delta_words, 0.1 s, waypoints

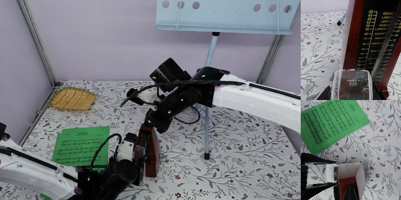R -11 459 425, -55 80 23, 39 1 92, 0. L -49 572 382, 36 37 86, 93 -4 -37, 51. Camera 671, 0 65 76, 100 1 0

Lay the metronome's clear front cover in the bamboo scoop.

R away 1 tipaway 0 L left 4 up 7 near 5 tipaway 0 close 6
